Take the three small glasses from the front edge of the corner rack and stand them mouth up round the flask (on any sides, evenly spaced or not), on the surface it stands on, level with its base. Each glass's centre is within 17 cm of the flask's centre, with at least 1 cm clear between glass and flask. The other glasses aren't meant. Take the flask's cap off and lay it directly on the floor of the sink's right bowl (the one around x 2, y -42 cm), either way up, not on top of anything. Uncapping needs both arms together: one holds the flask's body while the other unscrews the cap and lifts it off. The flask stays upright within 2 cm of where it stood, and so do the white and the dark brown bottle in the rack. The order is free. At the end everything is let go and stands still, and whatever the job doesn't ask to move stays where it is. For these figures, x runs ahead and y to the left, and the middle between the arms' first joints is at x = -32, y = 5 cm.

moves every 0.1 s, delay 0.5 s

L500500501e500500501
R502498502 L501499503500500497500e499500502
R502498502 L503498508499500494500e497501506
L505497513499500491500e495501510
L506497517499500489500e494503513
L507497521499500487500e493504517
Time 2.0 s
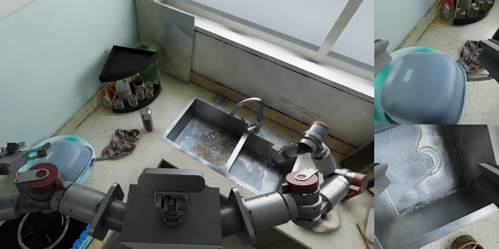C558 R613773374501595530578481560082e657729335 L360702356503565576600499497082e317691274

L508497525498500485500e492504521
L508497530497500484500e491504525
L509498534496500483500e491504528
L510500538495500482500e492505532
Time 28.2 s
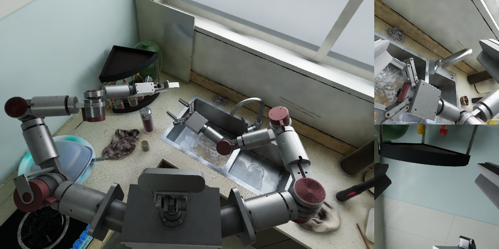C558 R483738433424496565436518426082e601702374 L489697425578542546559427465082e358666371

L418629571497477531500e524523519
L446582540498487520500e515516512
L435580534500487522500e517520512
L401597543503481532500e523528515
L389597535504482536500e525534515
L413565521505488530500e520529511
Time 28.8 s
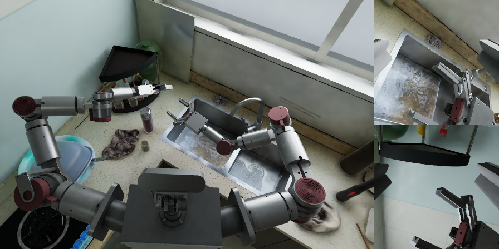C558 R483738433424496565436518426082e602702374 L469732448550561561583447484082e363670374

L448535510503494518500e513520506
L482514503501498507500e504508502
L496503500
hold
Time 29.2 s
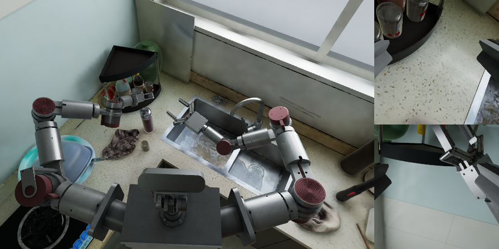C558 R483738433424496565436518426082e602702374 L434766465508570571599484504082e370679379

hold
hold
L501504503500501500479
L502508505500501500479
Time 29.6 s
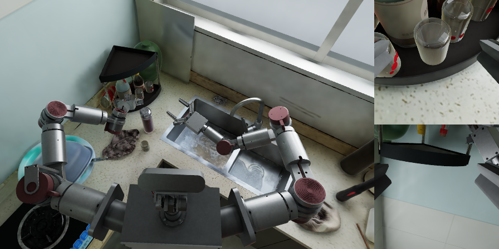C558 R483738433424496565436518426082e602702374 L421775468493567574600500510082e375686381

L501509505500500500485
L502510505
L501511505
L500512505
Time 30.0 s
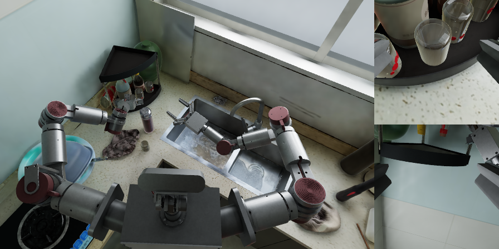C558 R483738433424496565436518426082e602702374 L421775469493567574600500509076e375686382

L499512505
L499512506
L499512506
L499512505
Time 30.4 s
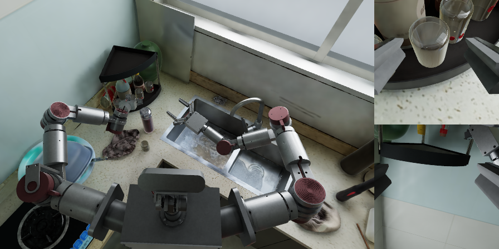C558 R483738433424496565436518426082e602702374 L422779471493567574600500509061e377688382

L499509508
L499507512
L499505510
L499504507
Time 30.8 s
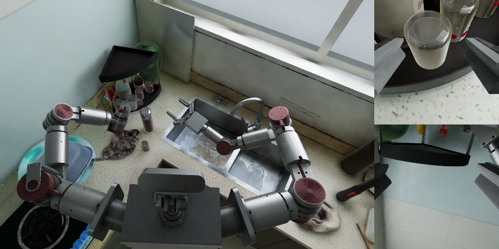C558 R483738433424496565436518426082e602702374 L422783474493567574600500509061e378691382

L499503508
L499502509
L499502509
L500502505500500500482
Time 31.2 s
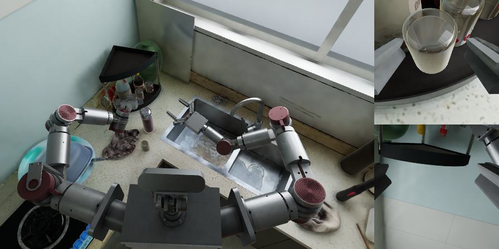C558 R483738433424496565436518426082e602702374 L422786478494567574600500509061e381694383

L500501501500500500482
L500501499500500500488
L500500499500500500490
L500501500499500500490
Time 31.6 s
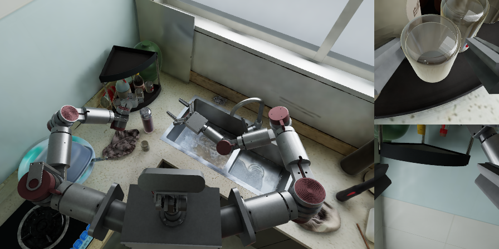C558 R483738433424496565436518426082e602702374 L421787482494567574600500509061e382695383

L500500500500500500490
L501494499
L501489499
L501486499
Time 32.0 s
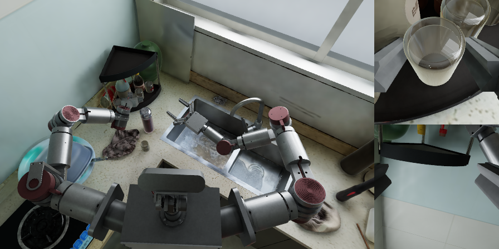C558 R483738433424496565436518426082e602702374 L421787482493567574600500509054e383695383

L501486500
L501486500
L501485499
L502484500
